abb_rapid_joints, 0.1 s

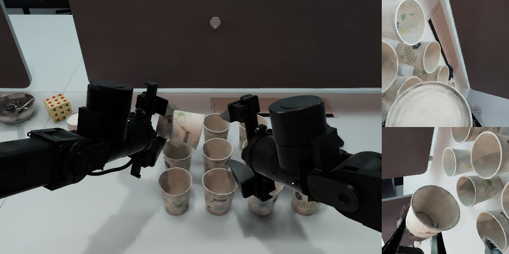R joints 38 77 57 -3 9 92, 365 -54 211, 79 44 -44, -38 -20 -90, 85. L joints -30 91 64 4 0 -86, 434 57 188, 78 -46 -43, 37 -23 90, 56. Camera -34 11 583, 76 0 -65, 0 -100 0
T_ROB_R: MoveAbsJ [37.7,76.7,56.9,-3.0,9.0,91.8], vmax, fine, tool0;
T_ROB_R: g_MoveTo 85.5;
T_ROB_L: MoveAbsJ [-30.0,91.0,64.4,3.9,-0.2,-86.1], vmax, fine, tool0;
T_ROB_L: g_MoveTo 55.9;

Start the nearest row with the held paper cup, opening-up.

T_ROB_R: MoveAbsJ [40.1,79.1,59.0,-2.3,12.3,104.3], vmax, fine, tool0;
T_ROB_R: g_MoveTo 86.7;
T_ROB_L: MoveAbsJ [-34.8,91.7,64.3,5.4,-6.0,-101.2], vmax, fine, tool0;
T_ROB_L: g_MoveTo 45.8;
